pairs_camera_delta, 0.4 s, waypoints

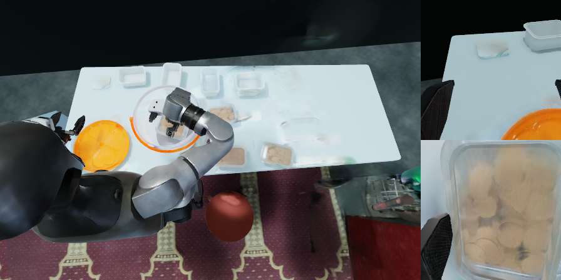R -130 -46 727, -26 38 89, 27 -85 45, 72. L -477 -83 701, 16 -83 53, 99 15 -7, 82. Camera 764, 0 -27 -96

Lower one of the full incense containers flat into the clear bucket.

R: position x=+1 y=+7 z=+31 rotation rx=+0.7 ry=+1.9 rz=-2.2 grip=-40 | L: position x=+0 y=+0 z=+0
